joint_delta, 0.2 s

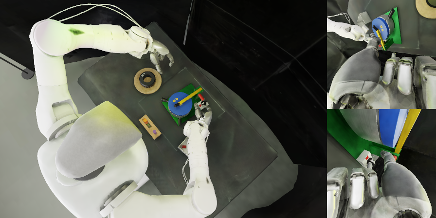R joints 67 -39 -1 83 -34 -33 -27, 551 -76 67, 31 78 -54, -55 61 57, 47, tips -54 -68 201, -51 -124 200, -27 -77 97, -7 -79 92, 11 -87 82. L joints 141 -36 -70 92 -26 10 2, 500 180 247, -21 -44 -87, 94 14 -30, 60, tips -55 60 198, -56 132 198, -27 78 99, -5 80 94, 13 85 84. Camera 222 -158 1119, 14 19 -97, 75 -66 -2

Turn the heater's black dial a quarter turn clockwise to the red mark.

R502486501505502513505502 L500500500500500500500499t500500500i500500500r500500500
